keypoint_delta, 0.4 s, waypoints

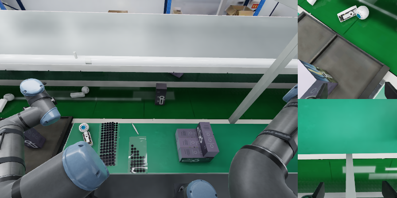R 679 547 371, -1 91 42, -100 0 -1, 88. L -598 668 496, -44 86 26, 72 17 67, 87. Camera 932, 2 75 67, 100 -2 0

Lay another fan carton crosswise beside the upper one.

R500500500 L486617476374449489487461415
